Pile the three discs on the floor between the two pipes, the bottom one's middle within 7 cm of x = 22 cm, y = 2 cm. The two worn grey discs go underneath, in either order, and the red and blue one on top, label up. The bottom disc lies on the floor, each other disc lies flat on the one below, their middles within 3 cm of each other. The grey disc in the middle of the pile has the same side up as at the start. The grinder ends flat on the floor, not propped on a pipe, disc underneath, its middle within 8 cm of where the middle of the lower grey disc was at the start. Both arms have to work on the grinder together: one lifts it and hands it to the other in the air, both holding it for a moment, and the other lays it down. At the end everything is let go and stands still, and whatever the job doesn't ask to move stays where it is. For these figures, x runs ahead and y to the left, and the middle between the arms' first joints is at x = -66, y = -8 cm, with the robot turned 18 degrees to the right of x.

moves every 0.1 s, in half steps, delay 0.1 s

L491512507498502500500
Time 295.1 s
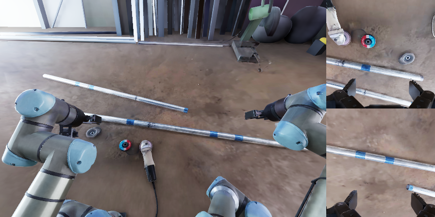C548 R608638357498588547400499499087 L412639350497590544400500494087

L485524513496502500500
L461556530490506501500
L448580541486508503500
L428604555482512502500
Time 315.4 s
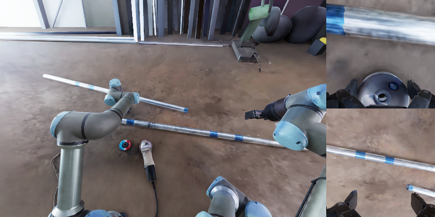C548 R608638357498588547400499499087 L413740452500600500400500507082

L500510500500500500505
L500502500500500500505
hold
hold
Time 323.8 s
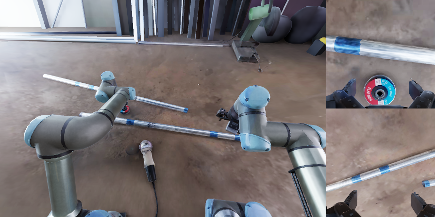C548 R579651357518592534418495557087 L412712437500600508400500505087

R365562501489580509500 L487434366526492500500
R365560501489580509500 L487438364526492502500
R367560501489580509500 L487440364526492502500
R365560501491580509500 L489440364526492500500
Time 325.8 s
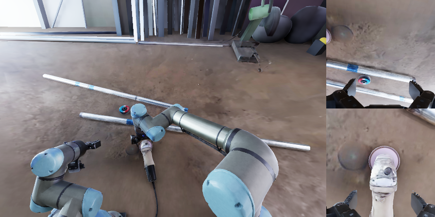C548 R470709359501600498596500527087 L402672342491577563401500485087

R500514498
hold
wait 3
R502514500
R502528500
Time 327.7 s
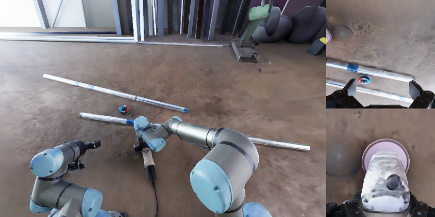C548 R470733358501600498597499526069 L402672342491577563401500485087

R500498500500500502460
R500498500500498500460
R500498500500500500460
hold
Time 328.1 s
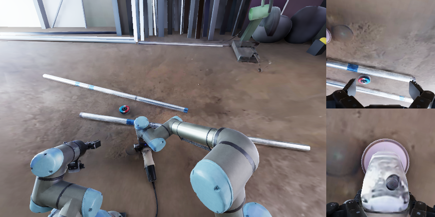C548 R470733358501600498597500526068 L402672342491577563401500485087

hold
R498488502 L514502501
R498476502 L526502500
R498444502500502502490 L562506500
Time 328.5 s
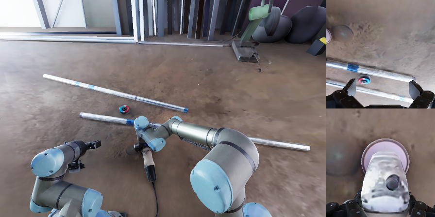C548 R470733358501600497597499526068 L403671342491577563401501485087

R498416502502506504490 L587510498
R498386502502508504490 L614510501
R498374504502510504490 L618508501
R498364504500508504490 L622506502
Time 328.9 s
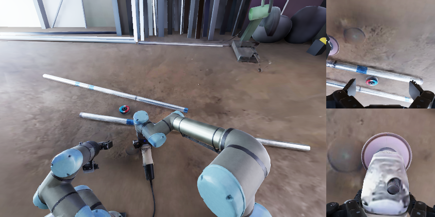C548 R470721358500600497597500523068 L416673342491577563401500485087

R498364504500510504490 L623508500
R498378502500508504490 L623508500
R498390504502508504490 L625508500
R500424502 L622508502
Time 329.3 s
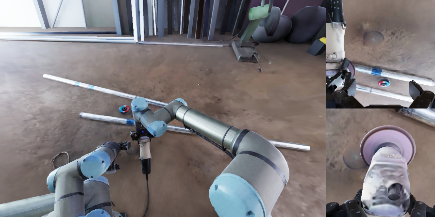C548 R470697358498600496598502518068 L441674342491577563401501485087

R500444504 L622510502
R500474502 L616510501
R498484502 L612508501
R500492500 L582506500
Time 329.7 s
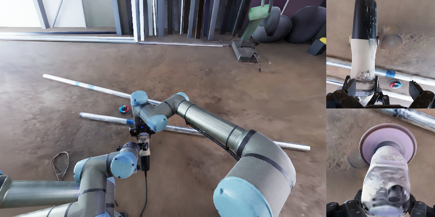C548 R470689358497600497599503517068 L463676342491577563401501485087

R500494502 L558504500
R500494502 L524502500
R500494502 L512502501
R500494500
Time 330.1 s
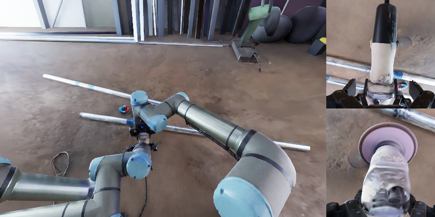C548 R470688358497600497599503517068 L472676342491577563401501485087

R500496500
hold
hold
hold
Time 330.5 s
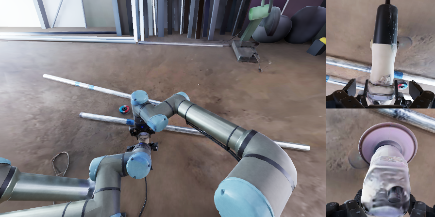C548 R470688358497600497599503516068 L472676342491577563401501485087

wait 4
L497512510498504500500
L492526521498506502500
L488548537498510502500
L488558545498510502500
L491560547498506500500
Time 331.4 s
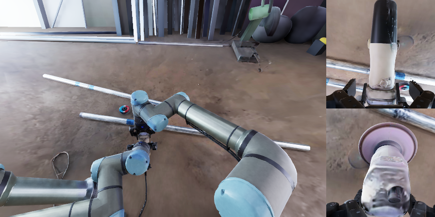C548 R470688358497600497599503516068 L471682346493577563401500489087

L494556546
L497548536
L495542532
L498524518
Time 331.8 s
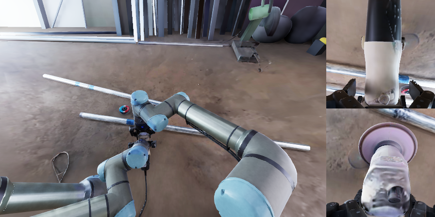C548 R470688358497600497599503516068 L470691354494578563400500491087

L499512510
L502500500500500500460
L500498498500500500460
L500498498500500500460
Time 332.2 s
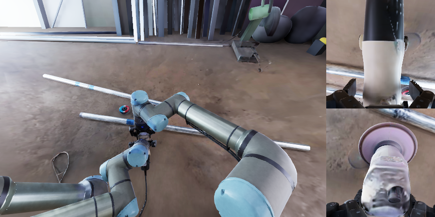C548 R470688358497600497599503516068 L470694356494578563400500491087

L500498498500500500460
L500500500500500500460
L500500500500500500460
L500498500500500500460
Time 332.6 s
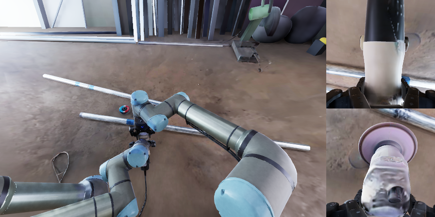C548 R470688358497600497599504516068 L470694356494578562400500491059

hold
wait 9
R502498502500502500520
R502498502500502500520
R502496502500502500520
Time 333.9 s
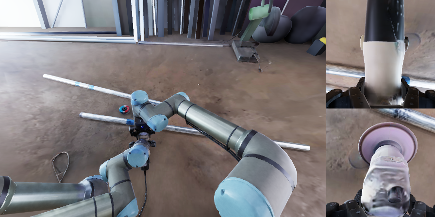C548 R470688358497600497599504516070 L470694356494578562400499491059

R500496500500500500514
R500482500
R500466500
R502422502
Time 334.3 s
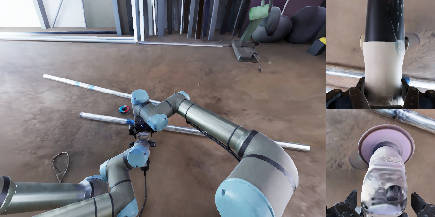C548 R470686358497600497599504516087 L470694355494578562400499491059

R504392502
R521382510 L489502505498498498490
R539398516 L477506510494494497490
R575436531 L442518523488486495490
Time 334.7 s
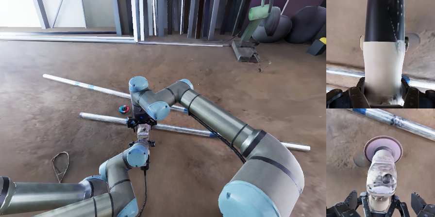C548 R472667359497600497599504516087 L469694356494578562400500490059

R599462540 L419526530482478494490
R591490535 L385534543479470492490
R564494522 L377536547475466492490
R527500509 L363540551473464489490
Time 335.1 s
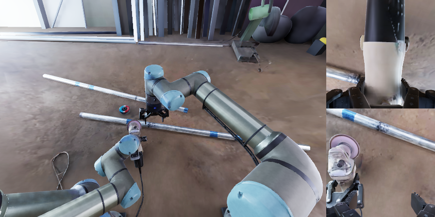C548 R487660365496600498599504516087 L453698362489585552403502476059

R512502503 L367540552471464489490
R500504500 L365540551473464489490
R500504500 L367540552473464489490
R500504500 L365540549473464489490
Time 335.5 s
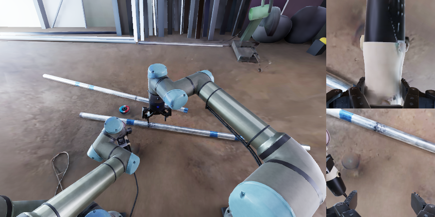C548 R490660366496600498599504516087 L429705371485593534411502454059

R498504500 L365540549473466489490
L365540549477470490490
L365542549481474492490
L365542551484482495490
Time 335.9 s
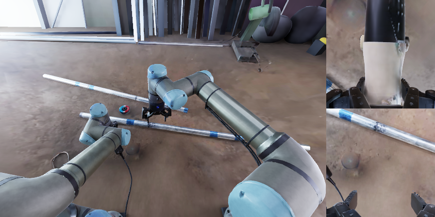C548 R489660366497600497599504516087 L407711380485597518422500438059

L367542552488488495490
L367540552494494497490
L367540552
L379536547
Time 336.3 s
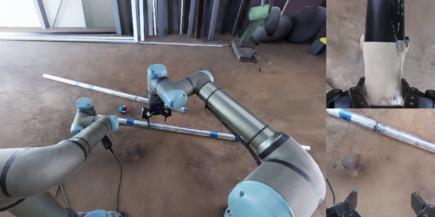C548 R489660366497600497599504516087 L380719390487599509428497431059

L392534542
L429524529
L452516522
L483508508
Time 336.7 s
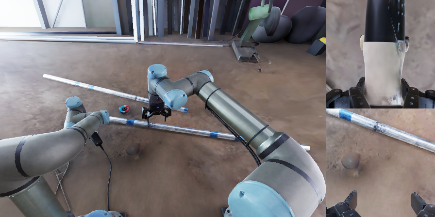C548 R489660366497600497599504516087 L362724397486599509428497430059

L492504503
hold
hold
hold
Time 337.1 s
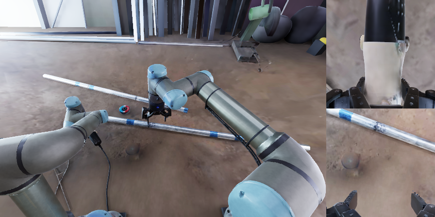C548 R489660366497600497599504516087 L360724398486599509428497430059

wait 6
L502514500
L504526502
L504536502
L504536500
L502532498
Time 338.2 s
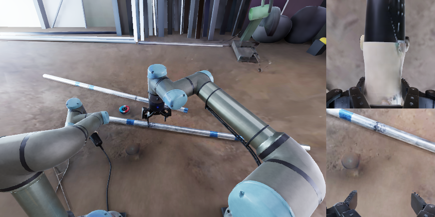C548 R489660366497600497599504516087 L361729399487599509428497431059

L502528498
L502518498500500500529
L502512498500500500529
L502506498500500500529
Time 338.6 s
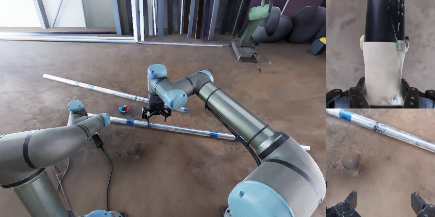C548 R489660366497600497599504516087 L361733399487599509428497431059

L502506496500500500522
L503506494498500500510
L501506494
L500504496
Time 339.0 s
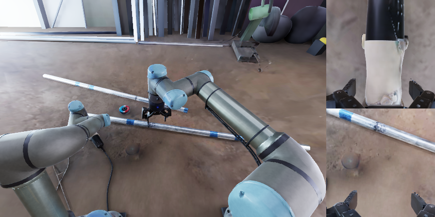C548 R489660366497600497599504516087 L361733399487599510428497431087

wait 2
L502486498
L504470496
L511426493
L513394493
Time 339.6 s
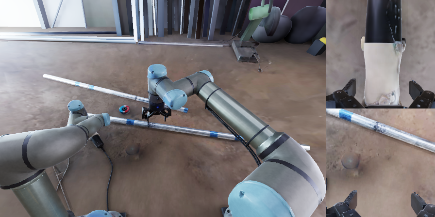C548 R489660366497600497599504516087 L361730398487599509428496431087

L517372490
L517374490
L515402491
L509430495
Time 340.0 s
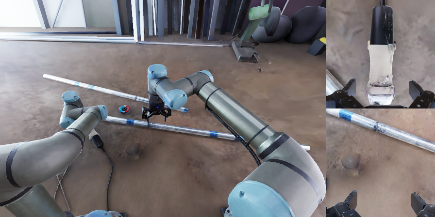C548 R489660366497600497599504516087 L364710396487599509428497431087

L504470498
L502484500
hold
hold
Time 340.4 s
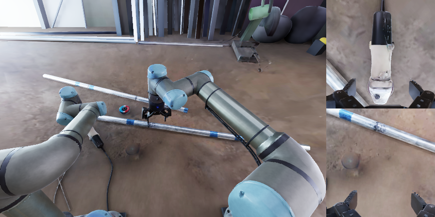C548 R489660366497600497599504516087 L365704395487599509428497431087

hold
hold
hold
hold
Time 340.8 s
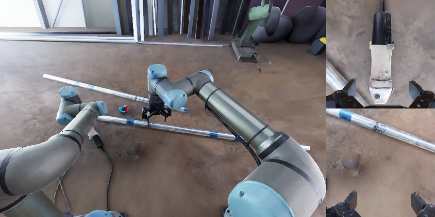C548 R489660366497600497599504516087 L365704395487599509428497431087

hold
hold
hold
hold
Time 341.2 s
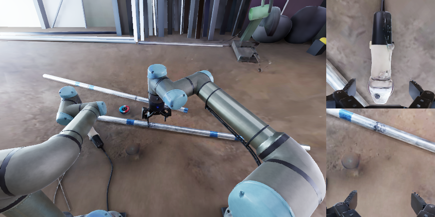C548 R489660366497600497599504516087 L365704396487599509428497431087

hold
hold
hold
hold
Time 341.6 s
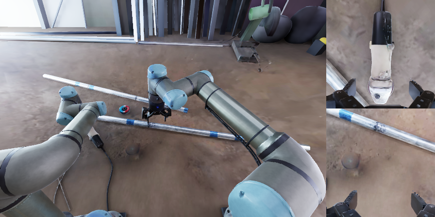C548 R489660366497600497599504516087 L365704396487599509428497431087

done
